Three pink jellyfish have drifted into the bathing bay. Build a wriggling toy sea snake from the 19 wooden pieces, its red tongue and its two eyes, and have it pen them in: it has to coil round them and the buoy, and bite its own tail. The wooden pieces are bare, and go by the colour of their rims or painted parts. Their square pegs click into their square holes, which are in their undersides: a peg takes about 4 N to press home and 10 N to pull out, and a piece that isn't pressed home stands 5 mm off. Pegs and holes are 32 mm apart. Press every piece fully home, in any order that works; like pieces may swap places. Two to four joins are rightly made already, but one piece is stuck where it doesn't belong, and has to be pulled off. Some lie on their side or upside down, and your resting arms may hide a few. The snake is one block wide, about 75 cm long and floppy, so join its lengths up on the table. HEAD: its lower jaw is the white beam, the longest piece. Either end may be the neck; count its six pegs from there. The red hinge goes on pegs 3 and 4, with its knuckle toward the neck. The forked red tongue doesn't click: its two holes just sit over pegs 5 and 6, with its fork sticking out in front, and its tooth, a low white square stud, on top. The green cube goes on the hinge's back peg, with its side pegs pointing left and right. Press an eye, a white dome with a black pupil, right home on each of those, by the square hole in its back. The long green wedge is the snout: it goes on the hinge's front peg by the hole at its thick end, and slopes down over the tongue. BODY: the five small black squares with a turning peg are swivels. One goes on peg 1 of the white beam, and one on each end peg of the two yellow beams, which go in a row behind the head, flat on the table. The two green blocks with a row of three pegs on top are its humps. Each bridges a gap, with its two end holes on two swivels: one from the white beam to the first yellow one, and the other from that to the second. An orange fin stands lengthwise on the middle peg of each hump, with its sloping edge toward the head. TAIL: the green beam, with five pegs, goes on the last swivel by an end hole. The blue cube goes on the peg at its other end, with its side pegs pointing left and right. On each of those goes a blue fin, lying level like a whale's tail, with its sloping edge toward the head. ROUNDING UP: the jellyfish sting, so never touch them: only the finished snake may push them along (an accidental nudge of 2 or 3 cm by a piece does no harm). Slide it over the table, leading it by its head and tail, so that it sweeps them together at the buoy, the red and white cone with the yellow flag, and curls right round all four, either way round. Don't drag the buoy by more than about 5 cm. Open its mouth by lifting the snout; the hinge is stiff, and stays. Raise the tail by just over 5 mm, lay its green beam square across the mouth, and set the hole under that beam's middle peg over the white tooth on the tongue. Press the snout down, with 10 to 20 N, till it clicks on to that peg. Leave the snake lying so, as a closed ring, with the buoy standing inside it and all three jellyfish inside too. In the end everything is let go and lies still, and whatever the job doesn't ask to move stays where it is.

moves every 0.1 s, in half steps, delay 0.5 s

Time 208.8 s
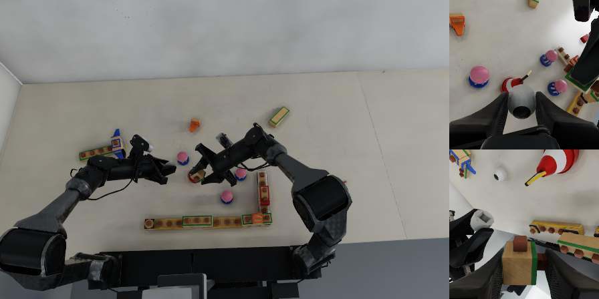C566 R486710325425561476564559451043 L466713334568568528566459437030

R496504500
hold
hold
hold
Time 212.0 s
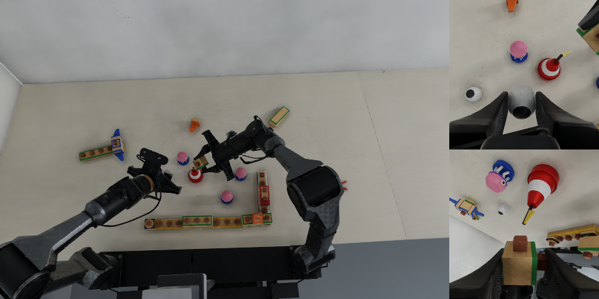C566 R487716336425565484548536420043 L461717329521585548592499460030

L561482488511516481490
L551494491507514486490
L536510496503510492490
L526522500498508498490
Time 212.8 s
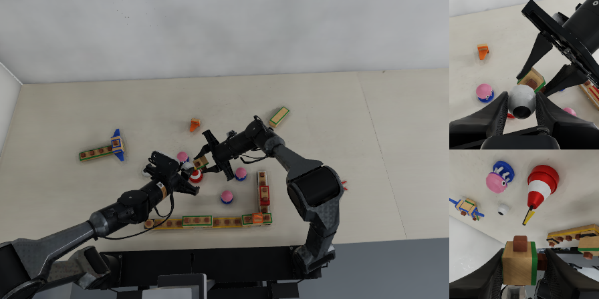C566 R488716336425565484548536420043 L479705331542565563588489453030

L511510493498506502490
L511510493498506502490
L511510493498506502490
L510510495498506500490
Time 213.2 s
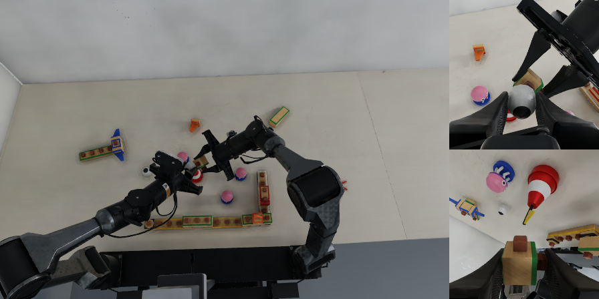C566 R488716336425565484548536420043 L481707332543565563587488453030

L508508495
L506504496
L502504496
hold
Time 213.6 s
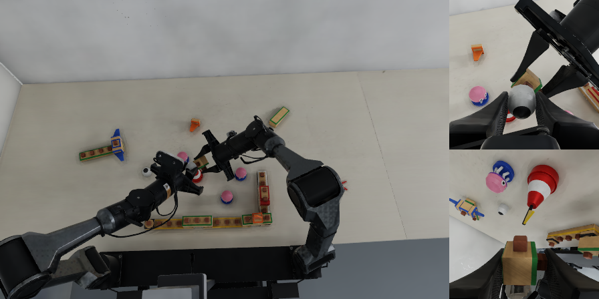C566 R488716336425565484548536420043 L482707332543565563587488452030

hold
hold
hold
hold
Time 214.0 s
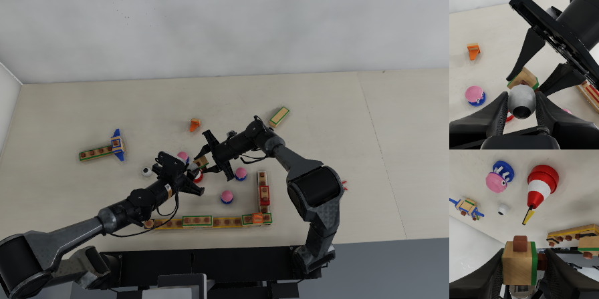C566 R488716336425565484548536420043 L483708331544565561586488451030

hold
hold
hold
L504500504
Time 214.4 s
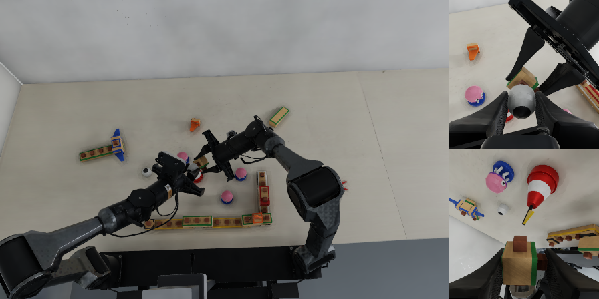C566 R488716336425565484548536420043 L483708331545565561586488450030

L508502507500504500490
L507504509
L509500511
L507498511
L505494510
L503492508
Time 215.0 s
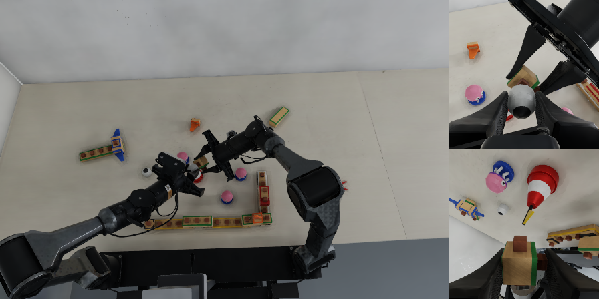C566 R488716336425565484548536420043 L483709331544566561586488450030

L503490508
L503490508
L503490508
L502492506
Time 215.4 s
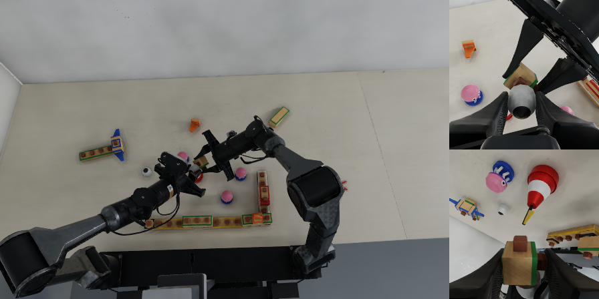C566 R488716336425565484548536420043 L484711331546567559585488448030

L500494506
L500496506
L502496506
L502496506
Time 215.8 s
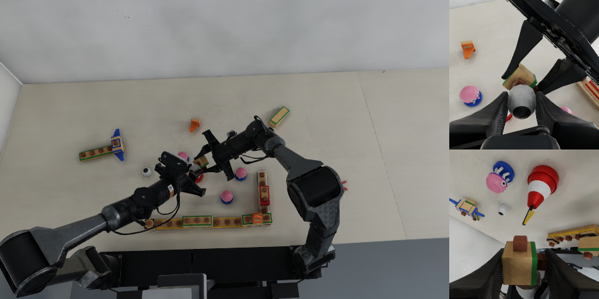C566 R488716336426565484548536420043 L484711332546566559585488448030

L502496506
L502496504
L502498502
hold
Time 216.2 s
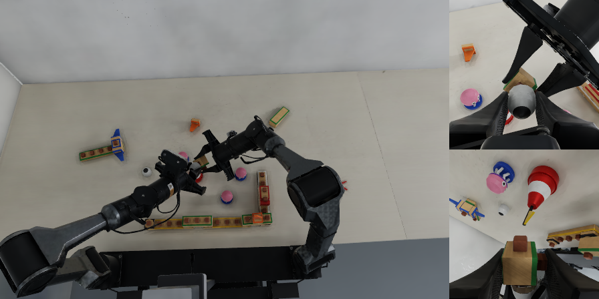C566 R488716336426565484548536420043 L485710333546566560585488448030

hold
hold
hold
L498496496
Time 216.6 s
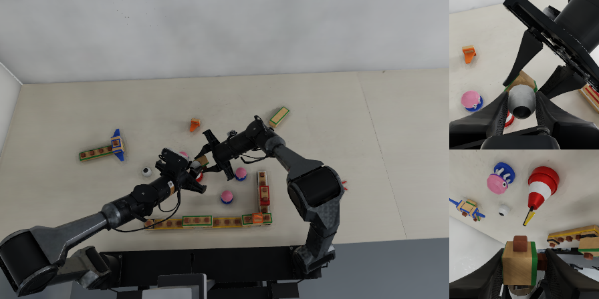C566 R488716336425565485548536420043 L485709333546566560585488448030

L499490492
L497496488
L495498486
L495500486
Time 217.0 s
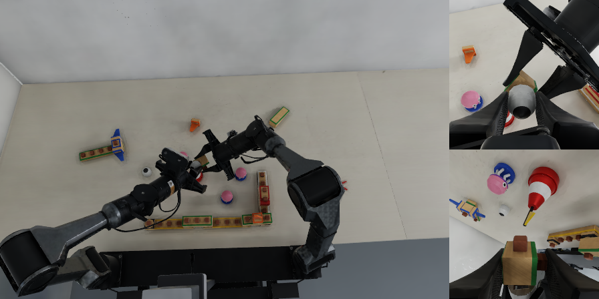C566 R488716336425565485548536420043 L485709333546566560585488448030

L493502487
L493502491
L492500493
L492500493
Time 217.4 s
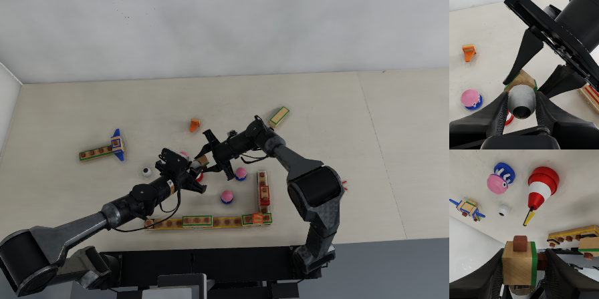C566 R488716336425565485548536420043 L485709333546566559585487449030

L494500496
L496500498
hold
hold
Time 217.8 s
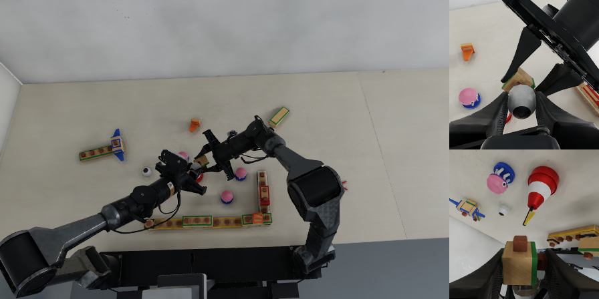C566 R488716336425565485548536420043 L485709332547566559585486449030

hold
hold
L500504506
L499506510
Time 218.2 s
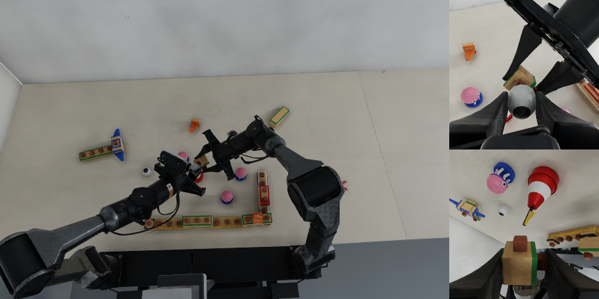C566 R488716336425565485548536420043 L484709331546566560585487449030

L497508512
L499510510
L502512506
L504512502
L504510502
L504510502
L502510502
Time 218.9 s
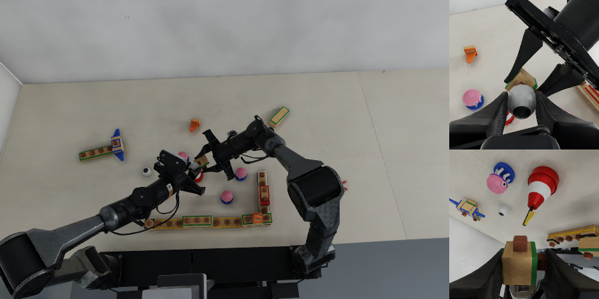C566 R488716336425565485548536420043 L484708332546565561585488448030

L502506502
L502500504
L502498506
L504496506
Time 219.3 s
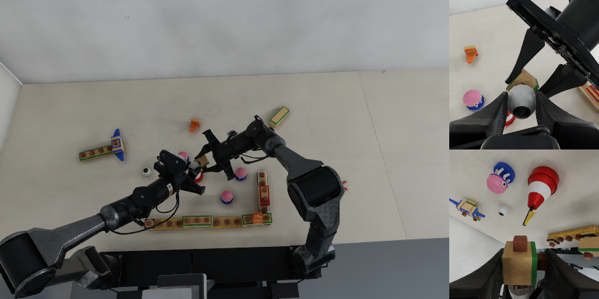C566 R488716336425565485548536420043 L484709333546565561585488449030

L503494508
L503492508
L503492508
R496500498 L504494506
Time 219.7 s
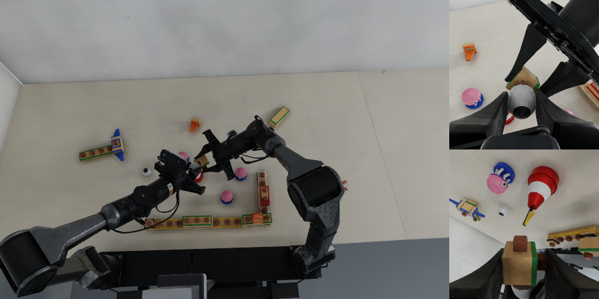C566 R488716336425565485548536420043 L484710333546566559585487448030

R496498498 L502494506
R498498496 L502494506
R498498496 L502494506
R498498496 L502496504
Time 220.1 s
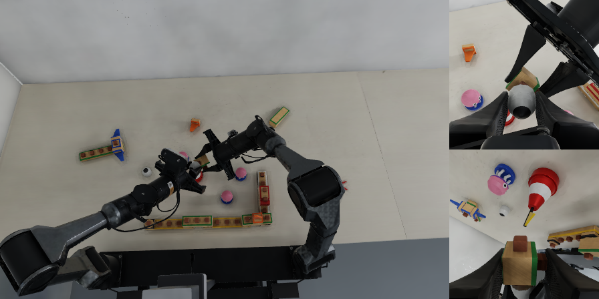C566 R488716337425565485547536419043 L484710333546566559584488448030

R498498498 L502496504
hold
hold
hold
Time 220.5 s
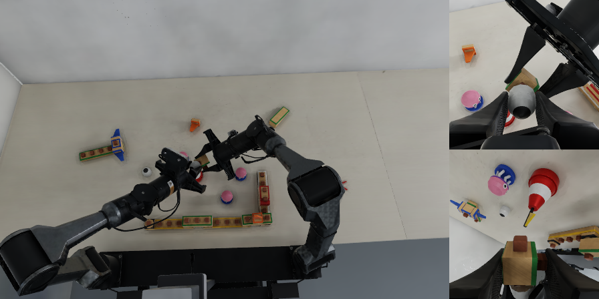C566 R488716337425565485547536419043 L485710334546566559584488448030

L500498502498502500490
L504498502496502500490
L504498502492504503490
L502498502488504505490
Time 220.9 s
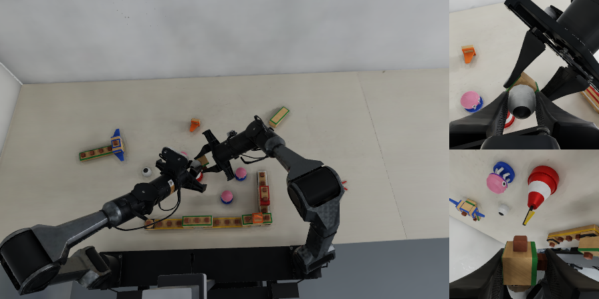C566 R488716336426565484548536420043 L485710334546566559585487448030

L502498502484504507490
L502500502481504509490
L498502500479506511490
L498502500477506511490
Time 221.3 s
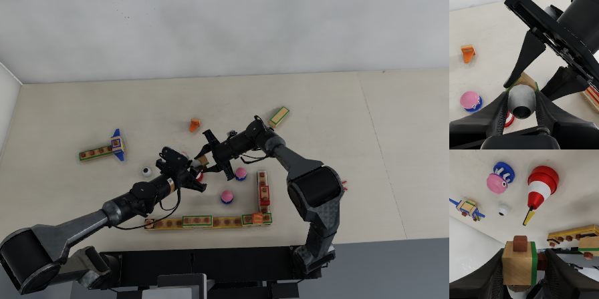C566 R488716336425565485548536419043 L485710334546567558584487448030

L502506502485504507490
L504510506494502504490
R494498494500498502490 L504512506
R491492487500496502490 L502512504
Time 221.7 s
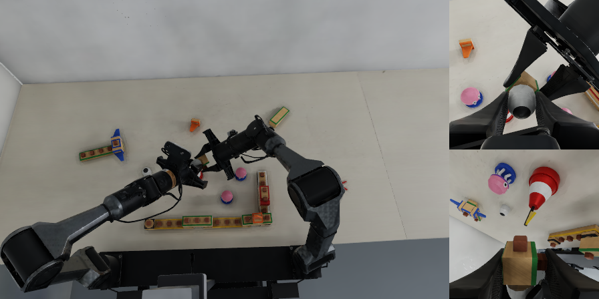C566 R488716337425565485547536419043 L485709335544573552584486448030

R491492487 L500510504
R489488485500496504490 L500510504500500500490
R485482483500494506490 L500512504
R483478479499492508490 L500514504
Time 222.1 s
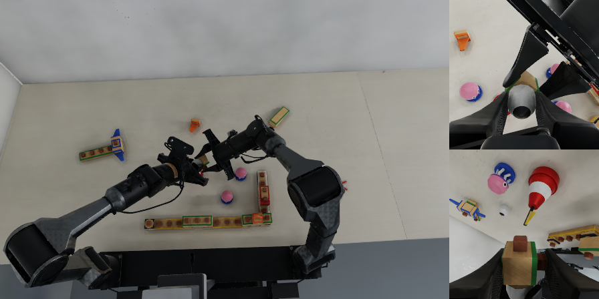C566 R488716336425565485548536420043 L485710335542579545584486447030

R480474475497492508490 L500516504498500502490
R480474475497492508490 L500516504
R478470472497490510490 L500518502500498500490
R474466468499488510490 L502520500500496496490
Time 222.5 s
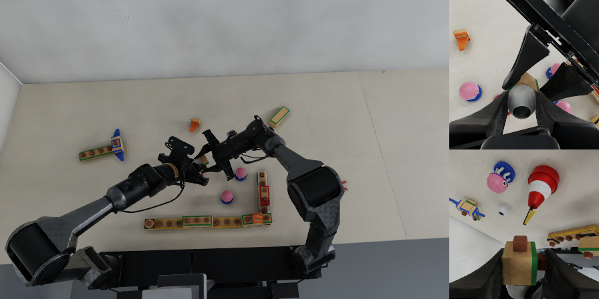C566 R488716336426565484548536420043 L486710335542579544584486447030

R474464466499488512490 L502522498
R474464466497488512490 L502520498
R474464466497488512490 L502518498
R474464466497488512490 L500518500496502504490
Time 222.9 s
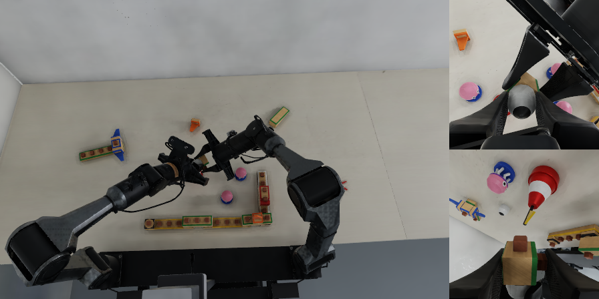C566 R488716336426565485548536420043 L486710335542579544584486447030

R474464466497488512490 L498518502495506510490
R474464464497488512490 L498518502495506510490
R474464466497488512490 L498520502495504508490
R474464466497488512490 L502520500498500502490
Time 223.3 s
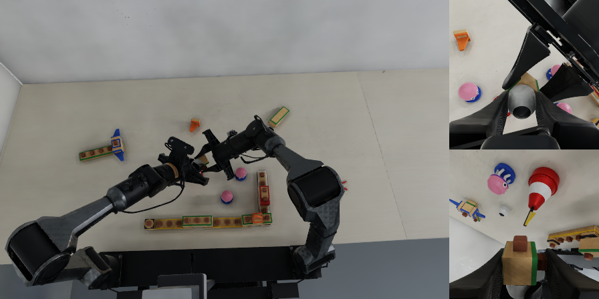C566 R488716336426565485548536420043 L486711335542579545584485448030

R474464464499488512490 L502520498500498498490
R474464464499486512490 L502520498
R474464464497486512490 L504520498
R474464464497488512490 L502518498
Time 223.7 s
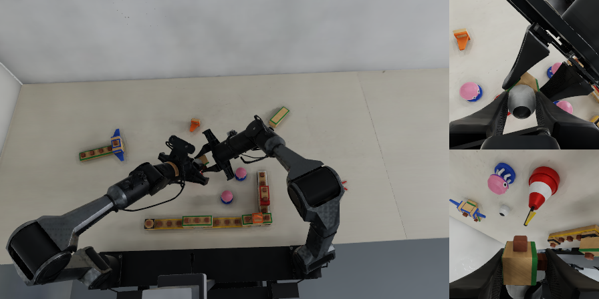C566 R488716337426565485547536419043 L486710335541580543583486447030

R474462464497488512490 L502518498
R474462464497488512490 L502518498
R474462466497488512490 L502518498
R474462464497488512490 L502518498
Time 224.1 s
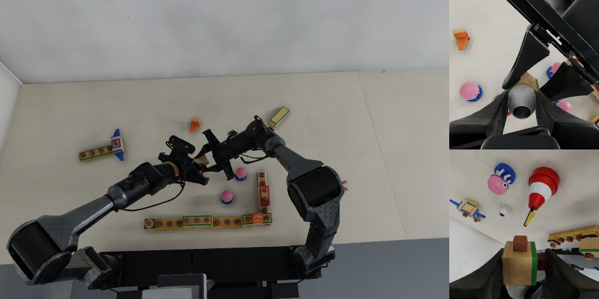C566 R488716337426565485547536419043 L486710335541580543583486447030

R474462464497488512490 L502518498
R491486485498494506490 L502506496500500498490
R508508505500500500490 L501494492502500496490
R506506502 L500494494
R504504502 L500496494
R502504500 L500496496
L500498496
L500496496
R502504500 L500496496
R502504500 L500498496
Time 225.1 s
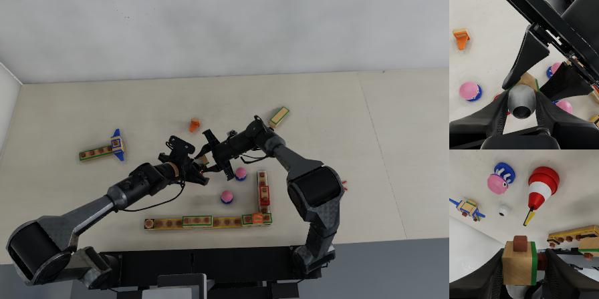C566 R488716336426565485548536420043 L486710335541580544583486447030

R502504502
R502504502
R502504502
R502504504
R502504502
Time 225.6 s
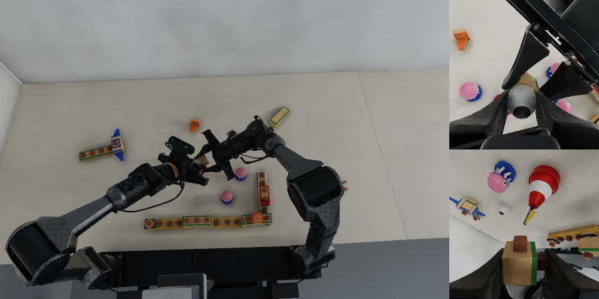C566 R488716336425565484548536420043 L486710335542579544583486447030

R502504504
R502502504
R502502504
R502502504
R502502504
R502502504
R502502504
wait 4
R502500500 L498500502
R500500500 L496500502
R500500500500500500516
R500500500500500500516
R500500500500500500513
R496498496 L498504502
R494496494 L498506500
R494496494 L500506500
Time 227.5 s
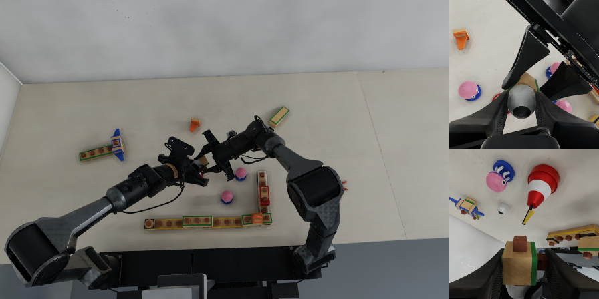C566 R488716336425564484548536420043 L486710335542579544583485447030

R496496494 L500506500
R498496496 L500504500
R512482501 L500504500
R526468506 L500504500
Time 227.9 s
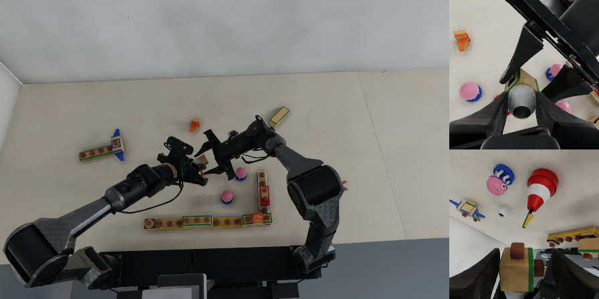C566 R488717337425564484547535419057 L485710335543579545583485447030

R551456509500504506494 L502506500494492496490
R573450515499508510494 L502506500489486491490
R581460517499518518500 L506508502481476483490
R577474515500526524500 L508508503476468476490
R549488513502526524500 L512506505470458470490
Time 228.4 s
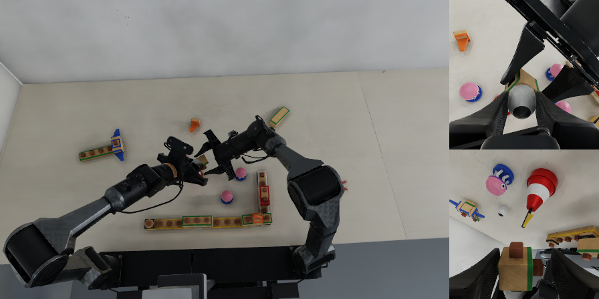C566 R489716336425565484548536420057 L485710335543579545583485447030

R525494514503522520500 L514502507466452466490
R493500510505512514500 L515500511464448464490
R476506506503506508500 L515500511462448461490
R480506505504502504500 L515500509462448461490
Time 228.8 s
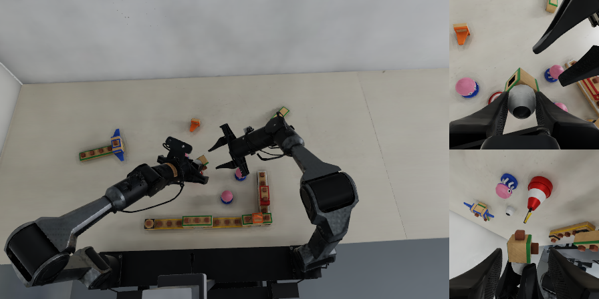C566 R501710339421561490539537416052 L485711335543579543586478454030

R486504501 L515500509462448461490
R494504502 L515500511462448463490
R498502502 L515498511462450463490
L515496511466456468490
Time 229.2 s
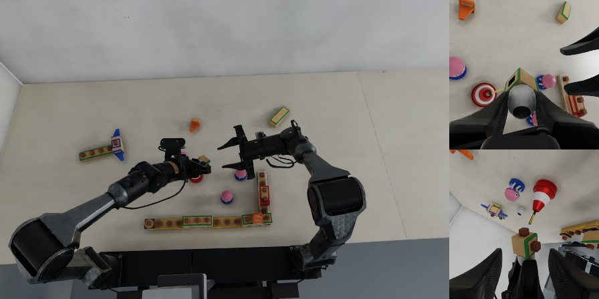C566 R505711341415553500526540412052 L487712335547579541588456484030

L513496509472462472490
L512498507475470478490
L510498507479474481490
L508498507483480485490
